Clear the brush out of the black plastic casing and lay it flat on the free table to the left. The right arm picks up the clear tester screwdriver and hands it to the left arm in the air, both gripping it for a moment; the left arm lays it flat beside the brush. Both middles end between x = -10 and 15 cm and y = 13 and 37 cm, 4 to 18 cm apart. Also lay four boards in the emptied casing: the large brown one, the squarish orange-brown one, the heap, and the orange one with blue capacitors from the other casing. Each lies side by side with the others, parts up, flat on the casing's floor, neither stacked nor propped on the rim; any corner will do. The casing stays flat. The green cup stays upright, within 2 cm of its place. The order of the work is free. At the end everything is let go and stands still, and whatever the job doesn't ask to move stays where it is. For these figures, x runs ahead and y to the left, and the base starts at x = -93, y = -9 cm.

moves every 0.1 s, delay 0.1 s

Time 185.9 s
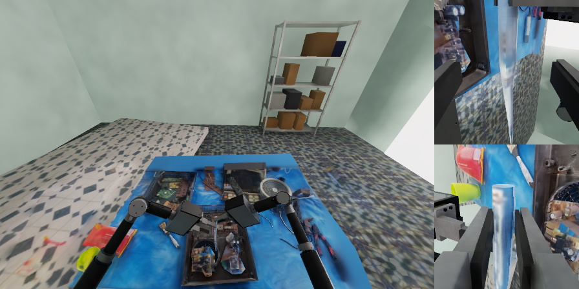C532 R499659345415553502553585499011e586654265 L496656335585553497553415500050e398656265 E500532

L504501500500500500482
L504502500500500500494
L503502500
L503501500
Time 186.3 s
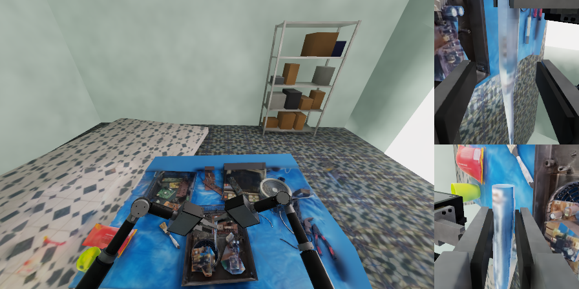C532 R499659345415553502553585499011e586654265 L497657335585553497553415500033e399656265 E500532

L502500500
L502500500
L502501500
L502501499
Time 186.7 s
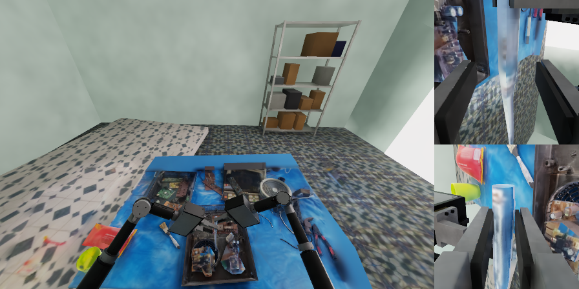C532 R499659345415553502553585499011e586654265 L498658335585553497553415500033e399657265 E500532

L502501499
L502501500
L502501500
L502501500
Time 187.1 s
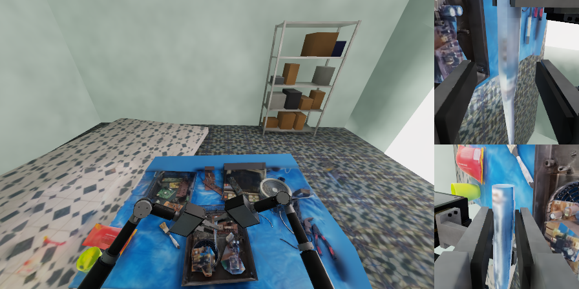C532 R499659345415553502553585499011e586654265 L499658335585553497553415500033e400657264 E500532

L502501500
L502501500
hold
L502500500
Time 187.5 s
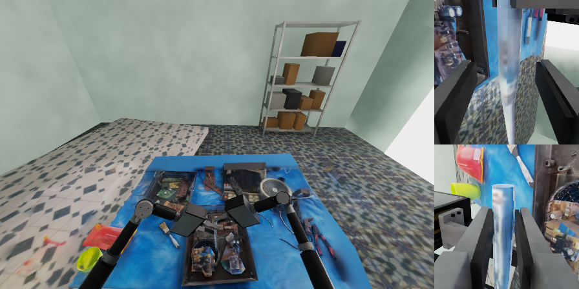C532 R499659345415553502553585499011e586654265 L500659335585553497553415500033e400657264 E500532

L502501500
hold
L500500500500500500467
L501499500500500500467
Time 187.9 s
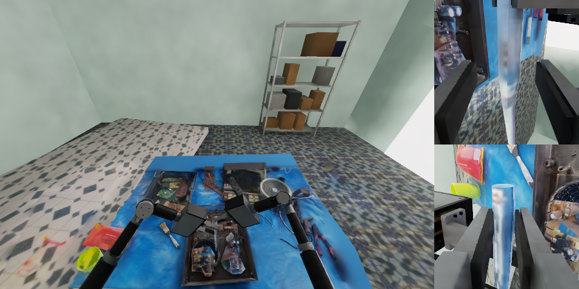C532 R499659345415553502553585499011e586654265 L500659335585553497553415500022e400657264 E500532

L501499500500500500489
L500500500500500500489
L500500500500500500489
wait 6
R500500500500500500522
R500500500500500500522
R501499500500500500508
